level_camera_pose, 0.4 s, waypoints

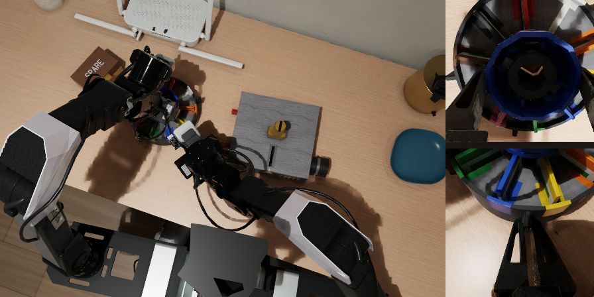R -86 890 220, -50 60 62, 78 1 62, 6. L -140 852 297, 16 93 32, 90 0 -44, 79. Camera 929, 0 98 22, 100 0 0
R478722305450560562578501562006 L465713324516593532590500456079

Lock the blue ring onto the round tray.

R479722305450561562578501562000 L465713324515594532590501456038
